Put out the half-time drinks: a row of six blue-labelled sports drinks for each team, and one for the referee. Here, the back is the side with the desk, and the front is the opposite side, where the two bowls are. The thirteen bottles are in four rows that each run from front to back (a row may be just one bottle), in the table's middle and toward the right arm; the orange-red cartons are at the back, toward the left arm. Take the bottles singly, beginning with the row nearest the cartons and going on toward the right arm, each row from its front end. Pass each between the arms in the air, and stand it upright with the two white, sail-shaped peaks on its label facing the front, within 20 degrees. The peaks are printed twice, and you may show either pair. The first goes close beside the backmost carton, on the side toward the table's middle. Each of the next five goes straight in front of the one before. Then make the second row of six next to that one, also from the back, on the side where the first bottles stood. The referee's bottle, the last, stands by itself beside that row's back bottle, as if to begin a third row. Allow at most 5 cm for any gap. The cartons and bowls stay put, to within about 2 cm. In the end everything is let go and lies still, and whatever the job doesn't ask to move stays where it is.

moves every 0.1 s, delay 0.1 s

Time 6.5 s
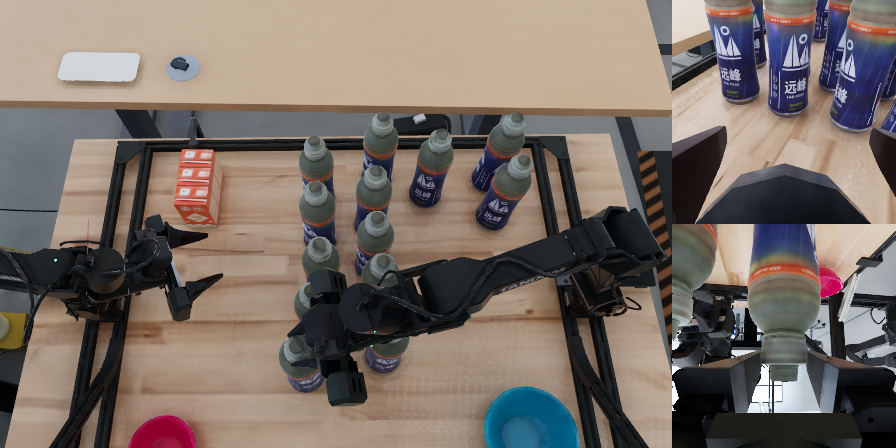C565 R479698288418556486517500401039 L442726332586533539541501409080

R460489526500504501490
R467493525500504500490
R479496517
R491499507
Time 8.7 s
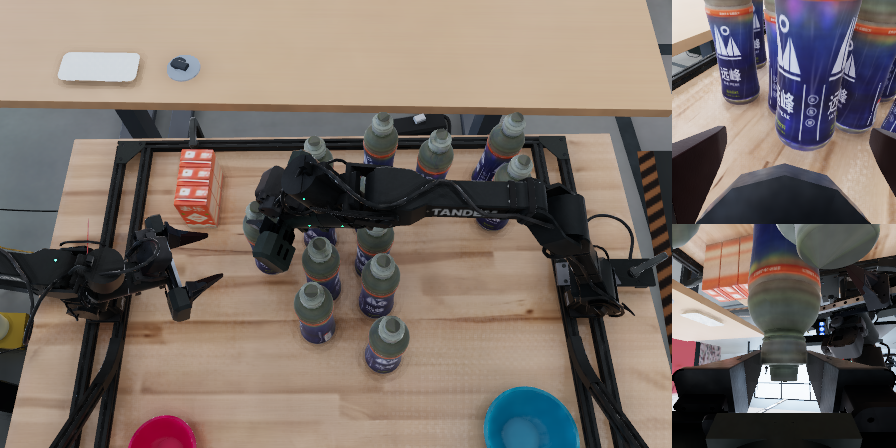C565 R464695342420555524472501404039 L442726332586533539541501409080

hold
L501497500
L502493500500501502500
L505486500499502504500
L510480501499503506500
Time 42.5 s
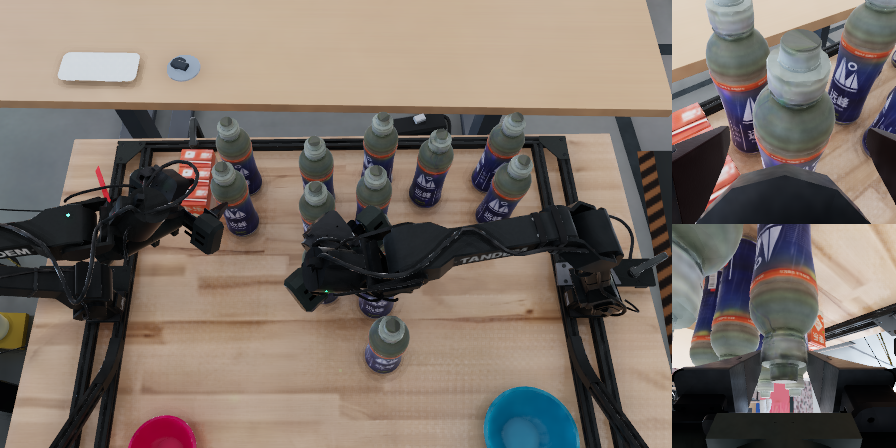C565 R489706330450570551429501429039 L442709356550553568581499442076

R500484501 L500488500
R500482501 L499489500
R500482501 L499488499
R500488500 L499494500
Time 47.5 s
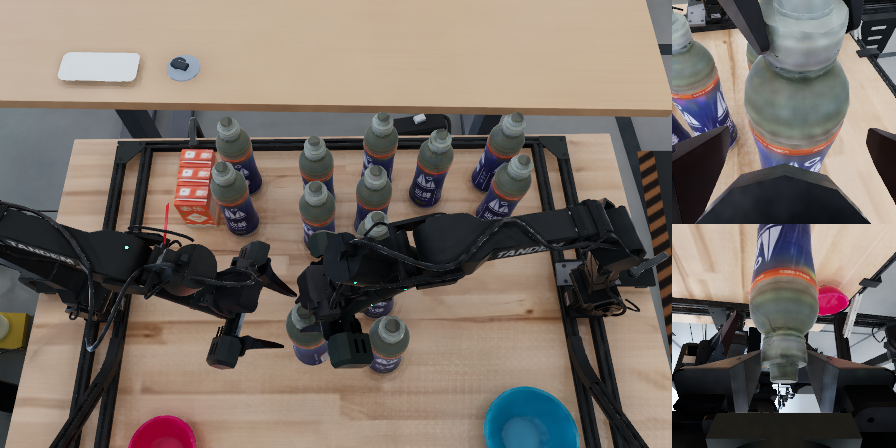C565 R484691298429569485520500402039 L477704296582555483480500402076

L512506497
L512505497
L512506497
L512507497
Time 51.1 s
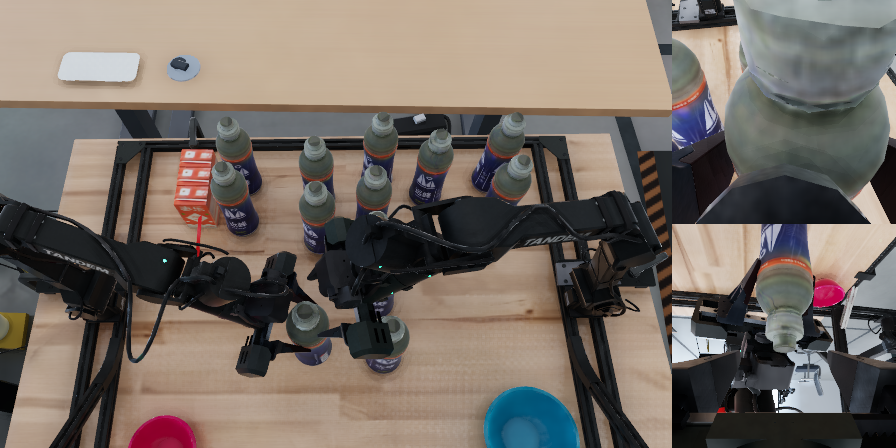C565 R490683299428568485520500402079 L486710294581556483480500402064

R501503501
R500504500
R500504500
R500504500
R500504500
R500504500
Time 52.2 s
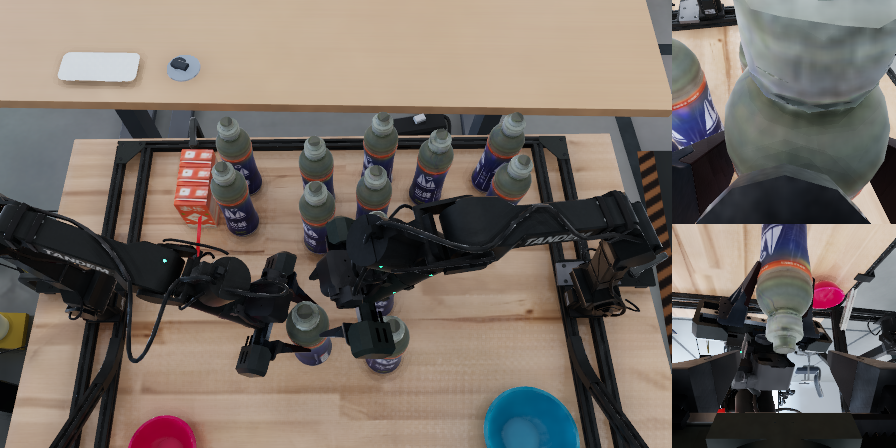C565 R491683299429569485520500402079 L486710294581556483480500402064

L490512515497485506490
L483517524497477509490
L478519530497471509490
L473516534498468507490
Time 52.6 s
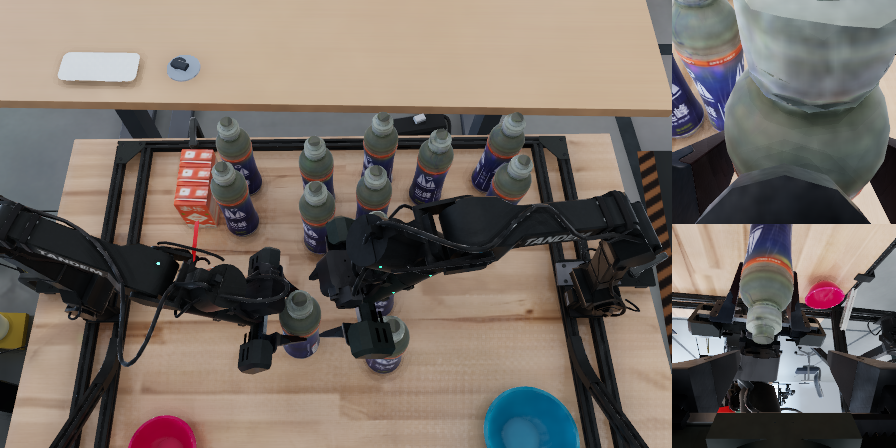C565 R491683299429569485520500402079 L482714301578562501504496400064

L469513537499466504490
L466509538502466501490
L466503536504468498490
L468499533505472496490
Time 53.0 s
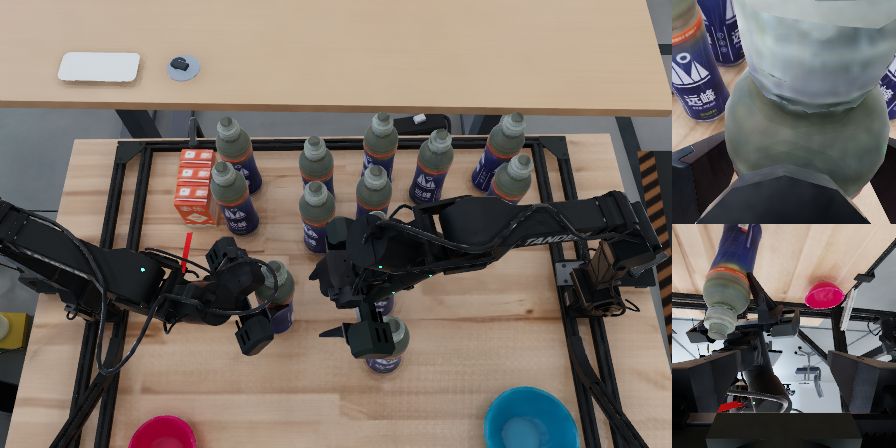C565 R491683299429569485520500402079 L471718315568564536548499412064

L473496527505478495490
L480495520505484495490
L487496512504491496490
L494500505502496499490
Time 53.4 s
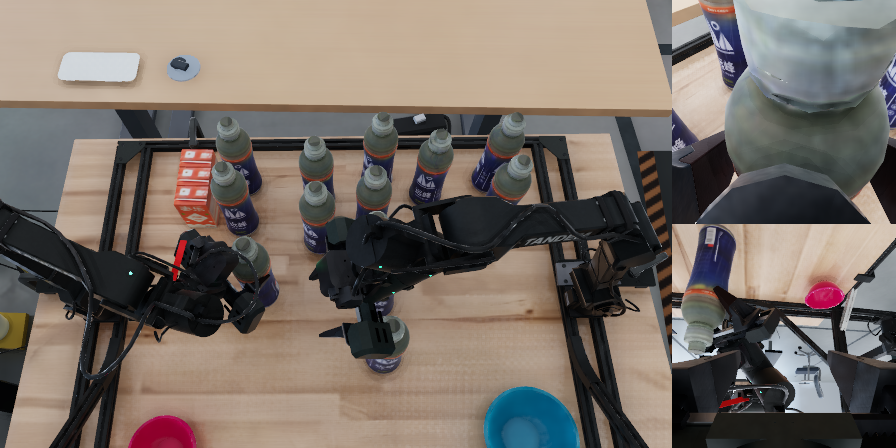C565 R491683299429569485520500402079 L463715325559556558570500429064

L498501502
hold
hold
hold
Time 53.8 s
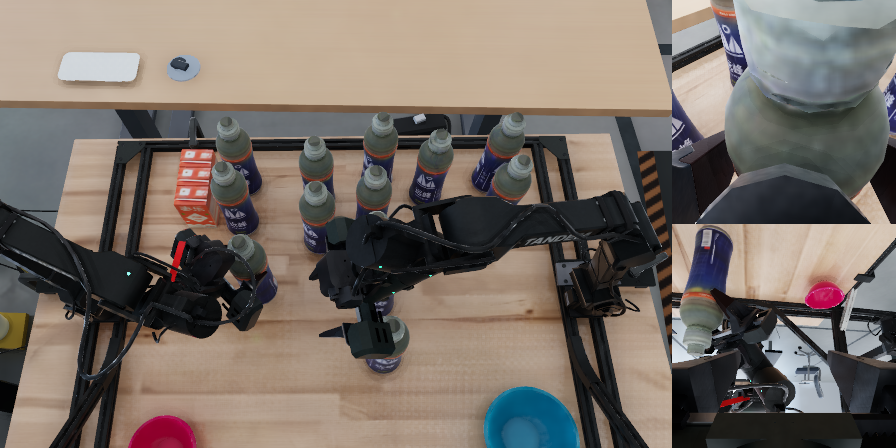C565 R491683299429569485520500402079 L462715326558555559571500430064

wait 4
L498503504500497500490
L491507514499490500490
L482511525499482501490
L475512532499476501490
L473510532500475500490
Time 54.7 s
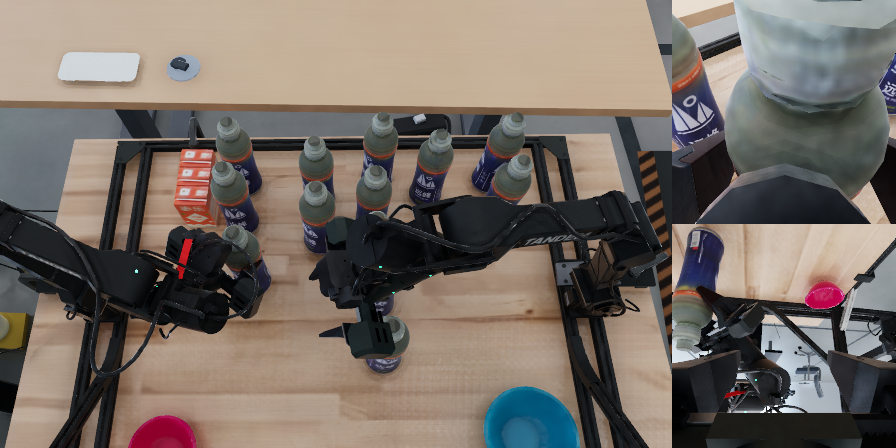C565 R491683299429569485520500402079 L457718333547556568582500443064

L476506527501478499490
L484503517501486499490
L493501507501495500490
hold
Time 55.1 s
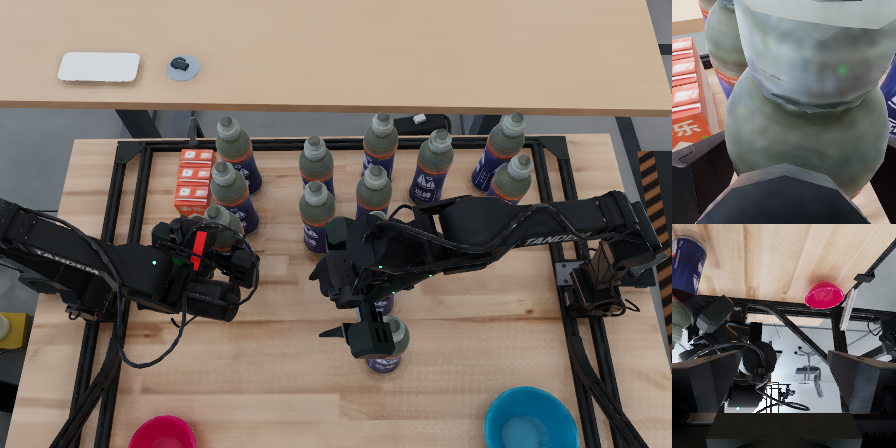C565 R491683299429569485520500402079 L449720343528555579594500467064

hold
hold
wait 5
R497503512500502500500
R492512545501509499500
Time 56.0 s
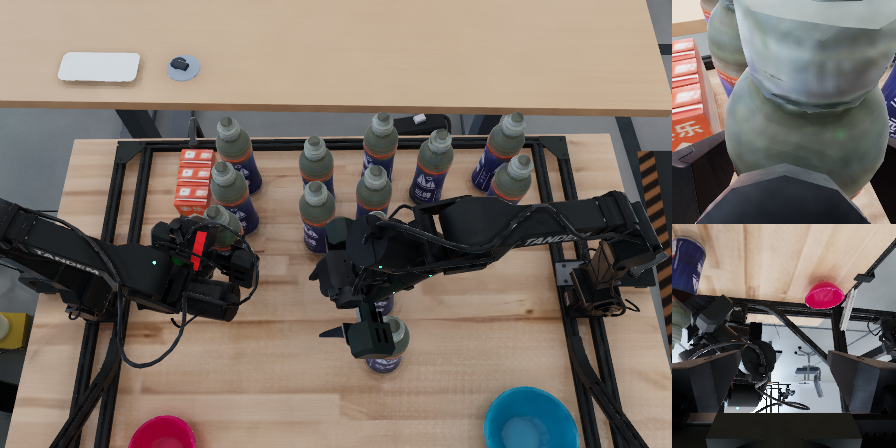C565 R491683300429569485520499402079 L449720343528555579594501466064

R490522583501516499500
R496530609500520500500
R506532614500521500500
R514528599500518500500
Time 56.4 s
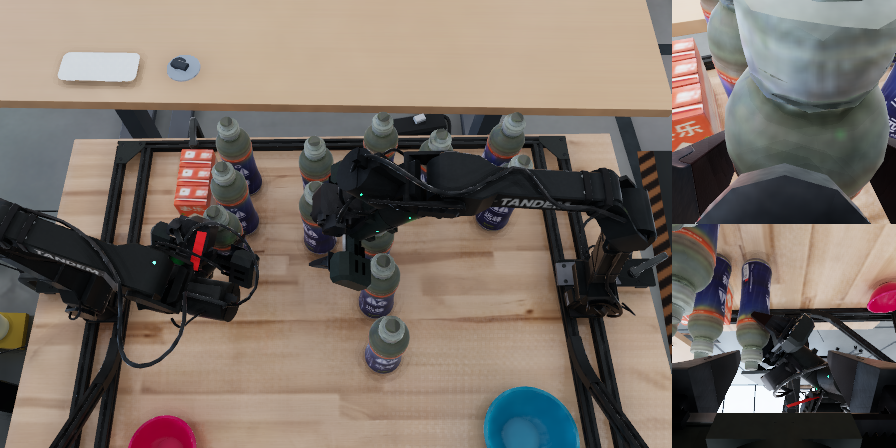C565 R489693334428569502497500400079 L449720343528555579594501466064

R514518563501511500500
R507507525500504500500
R502501503
hold
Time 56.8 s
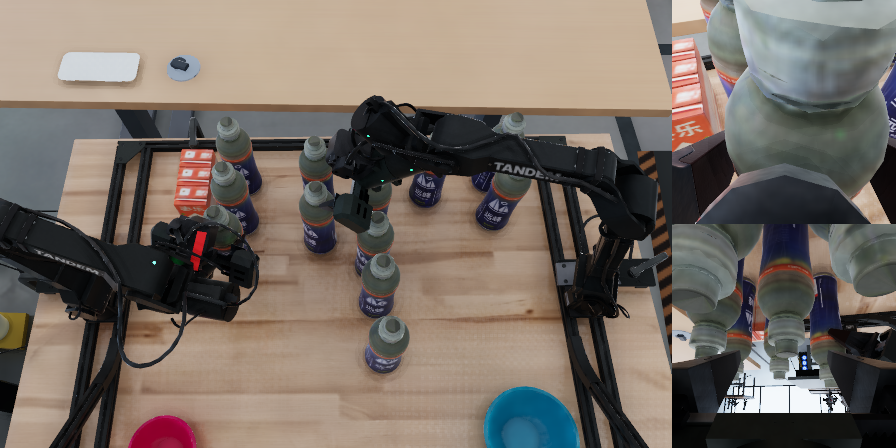C565 R493699356429569512484500401079 L449720343528555579594500466064

hold
hold
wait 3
R498502500500500500483 L500504500
R496503501500500500483 L500508499
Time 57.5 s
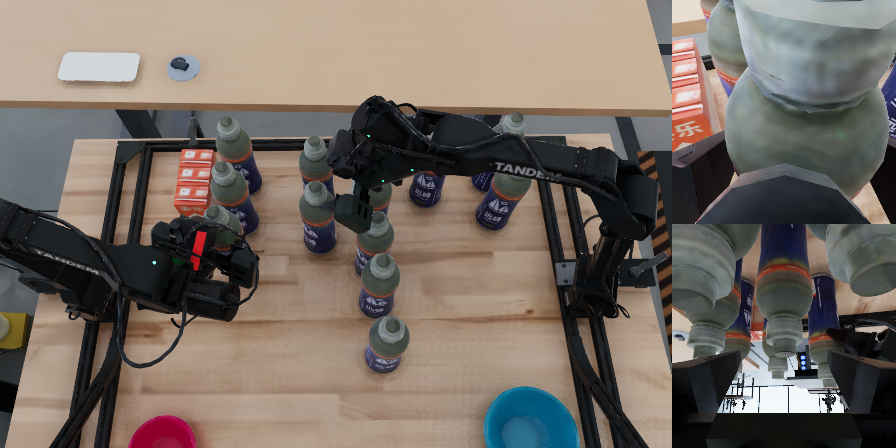C565 R493699355429569511484500401074 L449721343528555579594500466064

R495505501500500500489 L500510499
R495505501 L500510500499500500490
R495506501 L500508500
R495507501 L500506500
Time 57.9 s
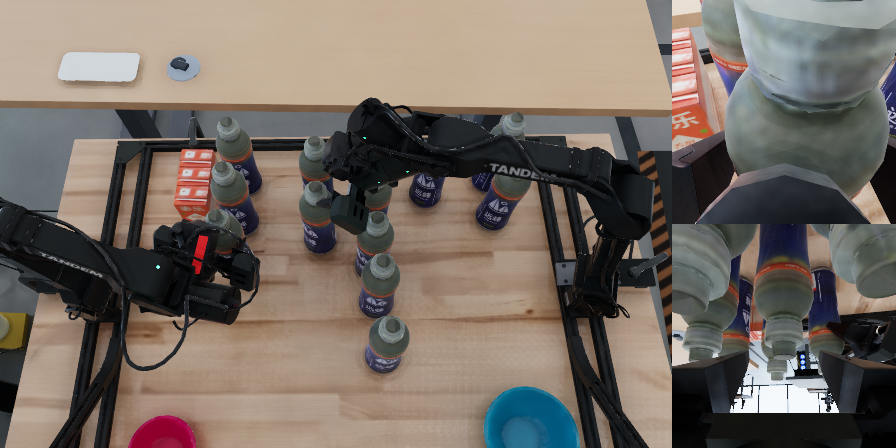C565 R491701356429569511484500401063 L449724343528555578594500466064

R495507501 L500502499499500501514
R496506501 L500501500499499500514
R495506501 L500501499500500500512
R495506501
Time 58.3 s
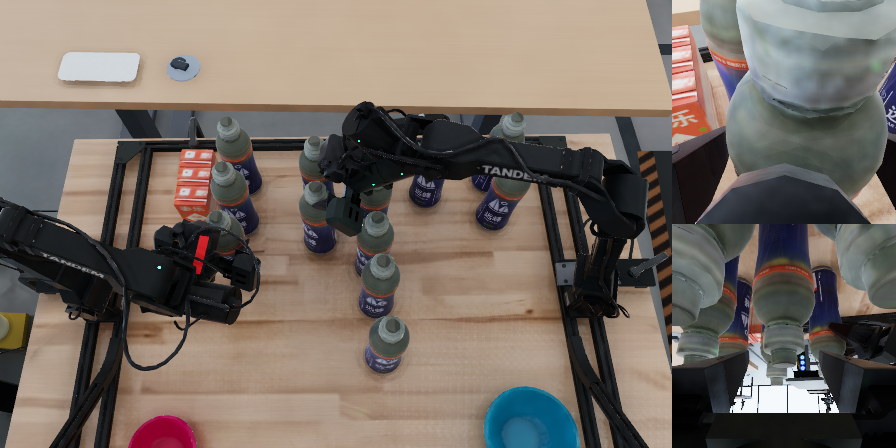C565 R489703356429569511485500401063 L449724343528555579594500466075

R495506501 L498499496
R495505502 L497495492
R496505502 L497493490
R497504501 L497494490
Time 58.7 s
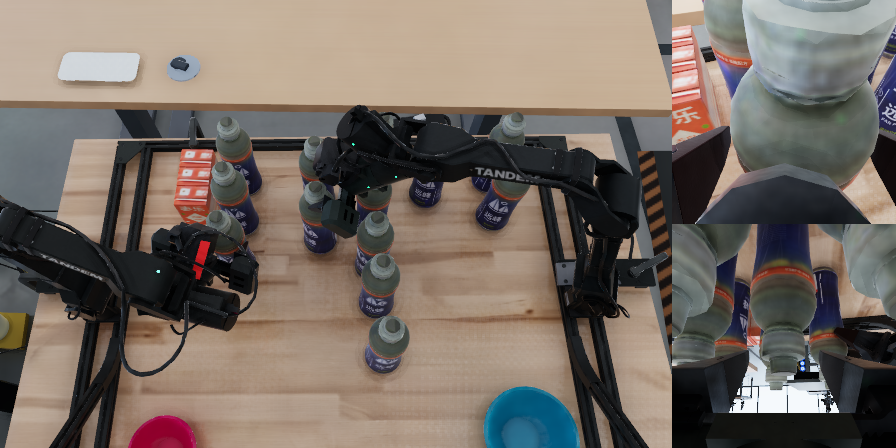C565 R488705356429569511485500401063 L448723341528555579594501466076

R498504500 L497494489
R498504500 L496494489
R498502501500500500460 L496494490
R499501500501500500460 L496494490499500501500
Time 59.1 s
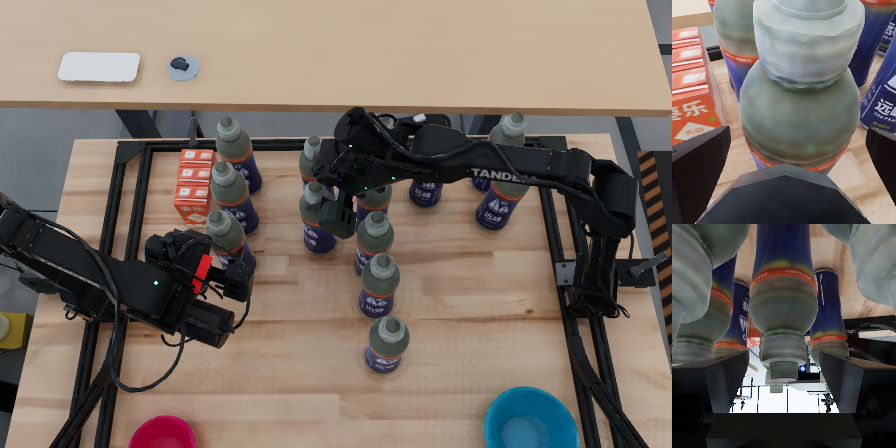C565 R487706356429569511485500401057 L447720337528555579594501467076

R500500500501500500460 L497494490
R500501500500500500462 L497494490
R500501500499500500463 L497497494
R500501500500500500463 L497497494
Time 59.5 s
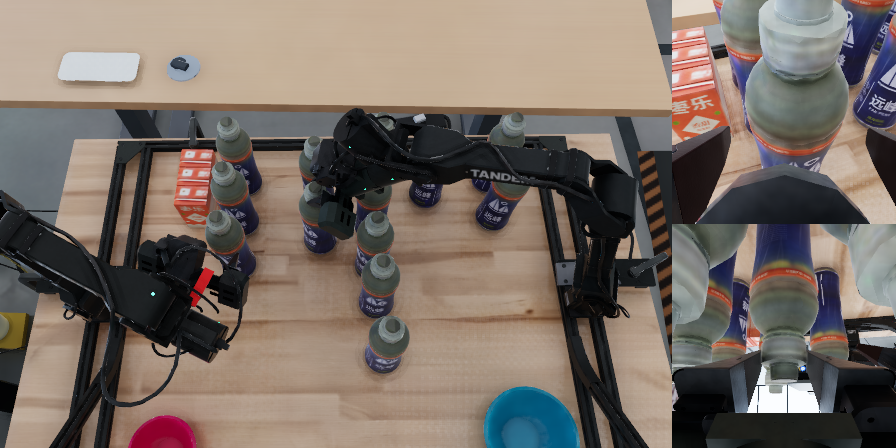C565 R487706356429569511485500401039 L446718333527555579594500467076

L497496493
R500502500 L498496493
R500495500 L499493497
R500490500 L500489499
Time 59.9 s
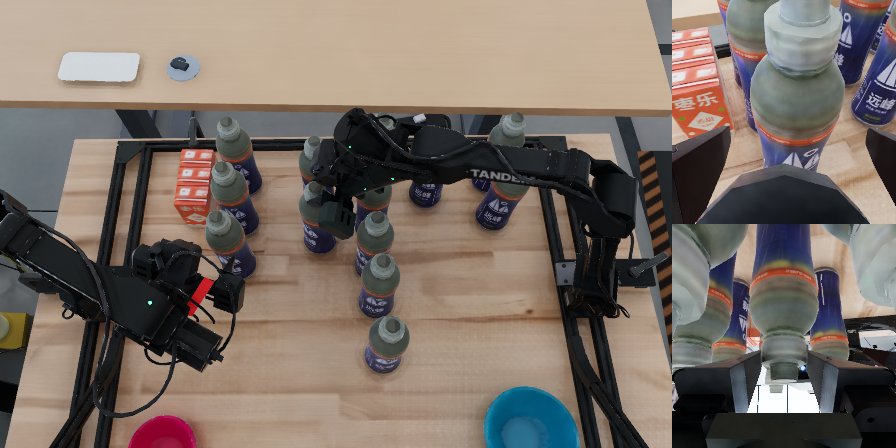C565 R487706356428569511485500401039 L445716331527555579594500467076

R500486500 L500487500
R500483500 L499487500
R500481500 L499487500
R500480500 L499486499
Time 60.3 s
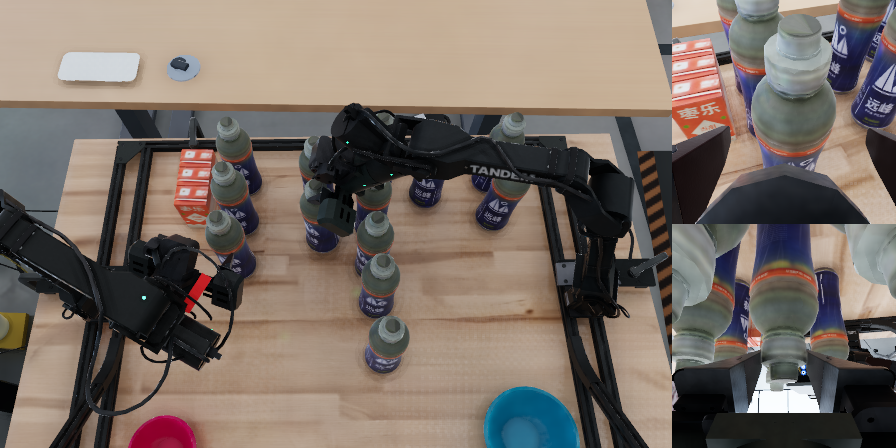C565 R487703356430571511484500401039 L445711331527555579594500467076

R500487500 L500492500
R499492500 L500498500
R499495500
R499495500
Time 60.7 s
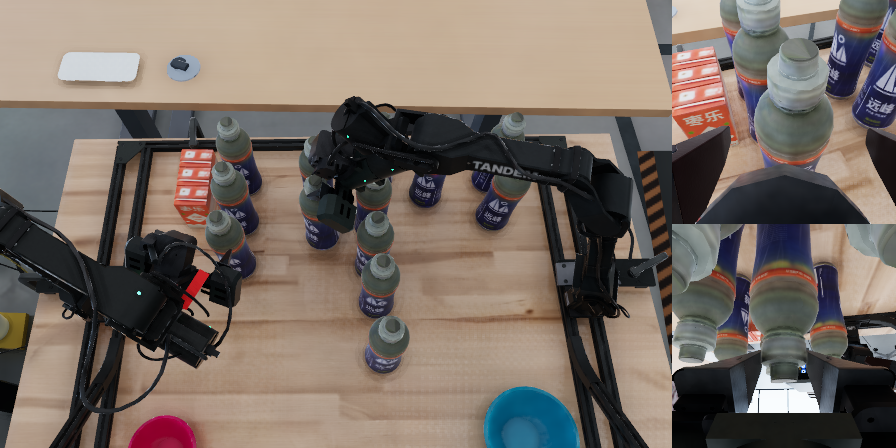C565 R487701356430571511484500401039 L445708331527555579594500467076

R500494500
R500494501
R499496500
R499497499
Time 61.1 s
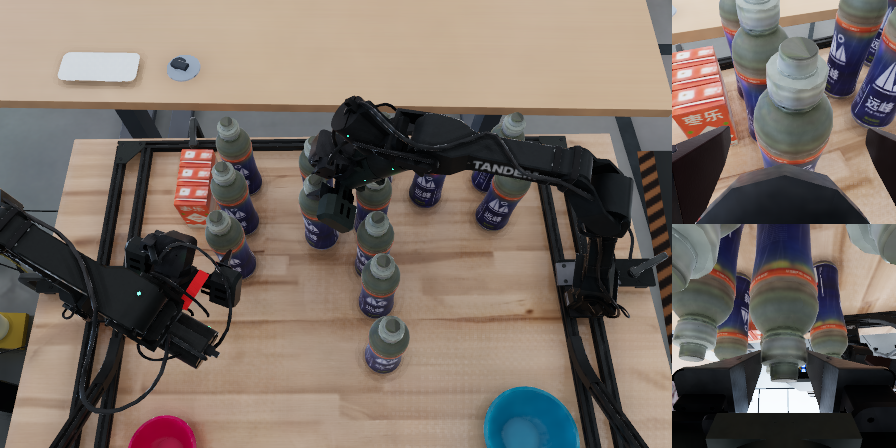C565 R487700356430570511484500401039 L445708331527555579594500467076

hold
hold
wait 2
R500500493500496500490
R500499475501484499490
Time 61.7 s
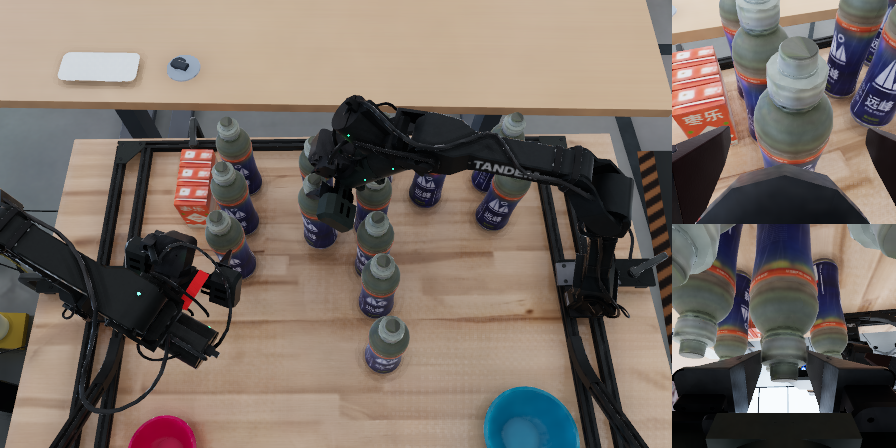C565 R487700356429570511485500401039 L445708331527555579594500467076

R502496452501470497490
R506493437501460498490
R510491434500459500490
R512491443499465502490
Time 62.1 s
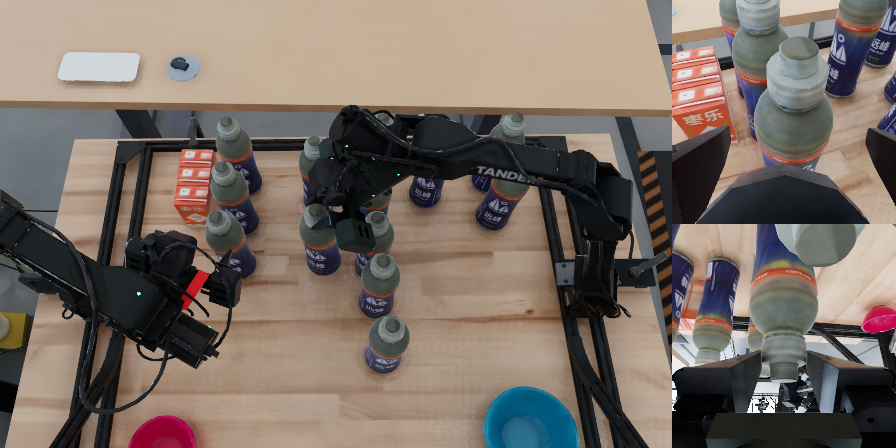C565 R488697338432571482526500403039 L445708331527555579594500467076

R509492463499477502490
R504497485499490501490
R501499497
hold
